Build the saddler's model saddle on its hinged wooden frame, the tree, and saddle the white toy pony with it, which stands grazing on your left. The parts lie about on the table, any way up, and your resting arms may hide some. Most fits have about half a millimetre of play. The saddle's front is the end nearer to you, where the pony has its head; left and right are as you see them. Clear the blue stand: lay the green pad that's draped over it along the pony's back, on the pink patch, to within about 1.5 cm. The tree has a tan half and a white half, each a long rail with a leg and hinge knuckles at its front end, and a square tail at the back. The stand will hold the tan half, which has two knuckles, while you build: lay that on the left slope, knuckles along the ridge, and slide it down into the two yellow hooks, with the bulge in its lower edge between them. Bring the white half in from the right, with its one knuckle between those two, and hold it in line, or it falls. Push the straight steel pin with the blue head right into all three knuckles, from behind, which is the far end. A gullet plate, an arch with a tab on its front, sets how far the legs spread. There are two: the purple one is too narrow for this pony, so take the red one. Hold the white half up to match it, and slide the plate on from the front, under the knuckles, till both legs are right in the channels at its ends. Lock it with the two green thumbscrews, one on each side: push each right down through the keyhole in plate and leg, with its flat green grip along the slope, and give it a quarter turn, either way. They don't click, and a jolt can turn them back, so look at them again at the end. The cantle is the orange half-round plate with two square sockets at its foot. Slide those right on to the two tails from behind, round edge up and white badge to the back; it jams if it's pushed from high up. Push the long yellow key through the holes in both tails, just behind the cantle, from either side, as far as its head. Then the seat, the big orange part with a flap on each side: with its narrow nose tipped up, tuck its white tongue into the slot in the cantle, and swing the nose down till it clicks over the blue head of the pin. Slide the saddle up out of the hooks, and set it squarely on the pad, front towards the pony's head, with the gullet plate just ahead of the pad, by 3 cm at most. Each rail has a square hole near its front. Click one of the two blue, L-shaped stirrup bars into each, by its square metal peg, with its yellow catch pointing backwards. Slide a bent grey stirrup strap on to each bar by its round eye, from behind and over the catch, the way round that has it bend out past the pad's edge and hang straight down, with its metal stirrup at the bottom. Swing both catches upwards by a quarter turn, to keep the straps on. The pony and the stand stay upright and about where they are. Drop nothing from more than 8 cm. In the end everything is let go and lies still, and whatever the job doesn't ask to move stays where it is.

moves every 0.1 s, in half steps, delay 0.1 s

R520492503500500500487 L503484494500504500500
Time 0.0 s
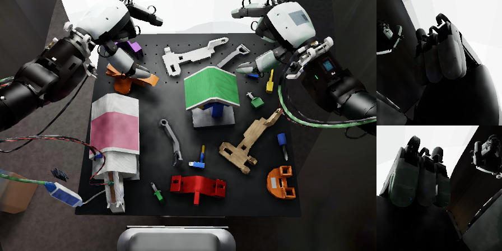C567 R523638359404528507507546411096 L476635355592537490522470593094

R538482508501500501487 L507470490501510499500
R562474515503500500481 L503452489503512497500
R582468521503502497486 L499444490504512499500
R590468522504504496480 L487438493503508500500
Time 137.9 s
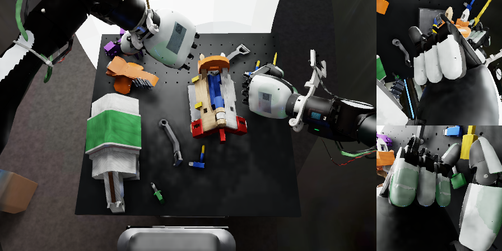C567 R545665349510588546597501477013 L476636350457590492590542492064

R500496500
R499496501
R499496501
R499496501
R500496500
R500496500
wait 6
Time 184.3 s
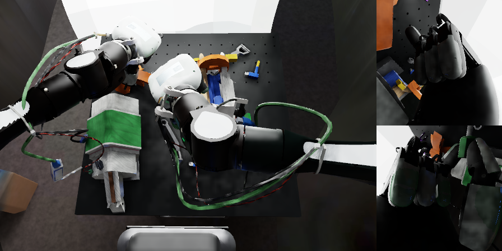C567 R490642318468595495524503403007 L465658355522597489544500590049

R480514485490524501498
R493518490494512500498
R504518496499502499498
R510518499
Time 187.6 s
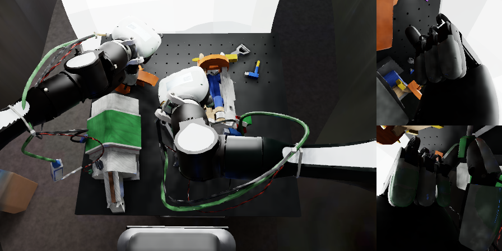C567 R493649316467594499506501400007 L465658355522597489544500590049

R501504499493492501498
R501504499500504503498
R501504499
hold
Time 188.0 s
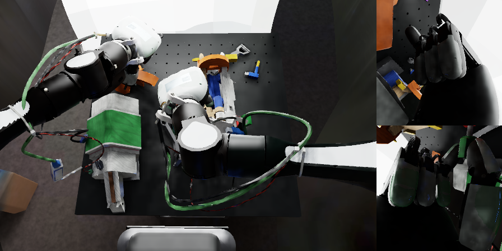C567 R493650316467594496509499400007 L465658355522597489544500590049

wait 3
R506502500
R508506500503502500498
R506506500506504500498
R503506497506506500498
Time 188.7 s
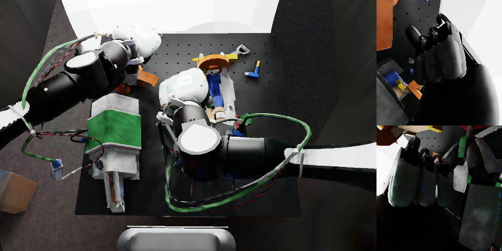C567 R493651316467594498508501400007 L465658355522597489544500590049

R503504500496494498498
R506502503486482497498
R501502501497500503498
R500502500511520506498
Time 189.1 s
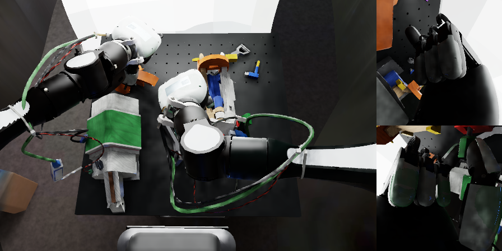C567 R494652316469595495513499401007 L465658355522597489544500590049

R503504497514516500498
R502504496510508499498
R500502497496494498498
R506500503483480497498
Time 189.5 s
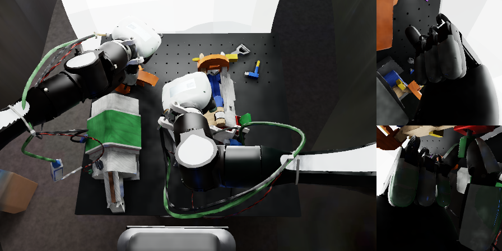C567 R494652316467594504504505400007 L465658355522597489544500590049

R504500504484486501498
R504500504491496503498
R504502502501504501498
R501506499507508502498
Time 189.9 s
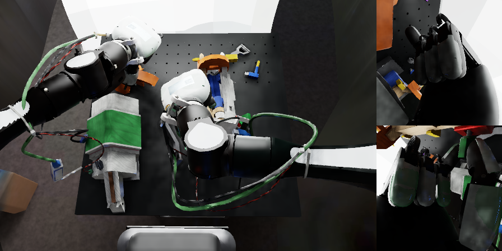C567 R494652316468595494512498401007 L465658355522597489544500590049

R503508497506506500498
R507506499
R506502500
R503502500
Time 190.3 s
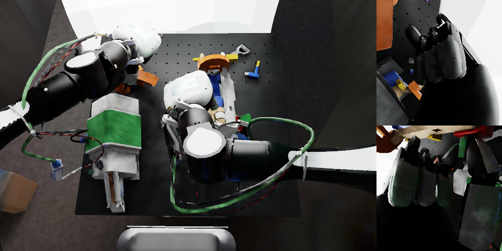C567 R495653316467594498508501400007 L465658355522597489544500590049

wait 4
R501502501496502496498
R501502501493502493498
R501500501486490494498
R501498501477478497498
